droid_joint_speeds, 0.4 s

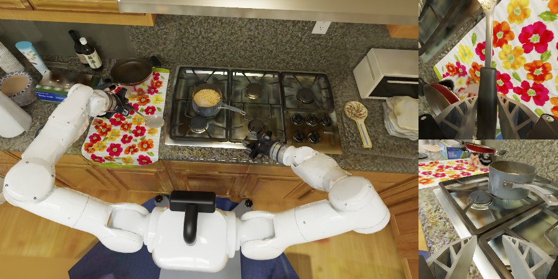R joints 77 -46 -115 -120 97 -32 27, 426 -190 123, 55 70 -46, 81 -58 9, 28. L joints 107 39 -101 -94 -21 -14 -44, 543 358 170, 54 -9 -84, -70 51 -50, 22. Camera -86 -45 1087, 46 1 -89, 5 -100 1

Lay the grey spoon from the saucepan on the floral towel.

[-0.30, -0.53, 0.98, 0.47, 1.02, 1.16, 0.05, 0.56, 0.02, -0.49, 0.25, 0.31, 0.18, -0.32, -0.03, 1.00]
